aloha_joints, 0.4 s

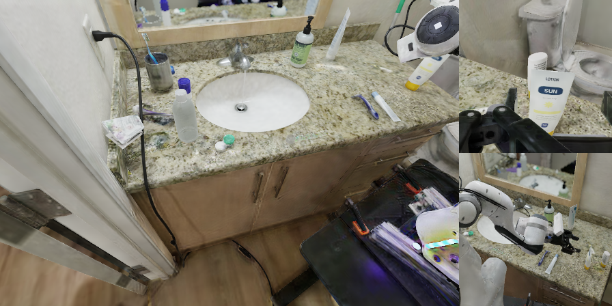R joints 84 26 -114 -151 -97 152 -36, 381 -354 188, 15 -90 -40, -99 -16 -1, 80. Camera 144 570 509, 51 -34 -79, -52 -86 3
[1.472, 0.447, -1.994, -2.644, -1.695, 2.647, -0.637, 0.91]

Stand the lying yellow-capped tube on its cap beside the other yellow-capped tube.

done
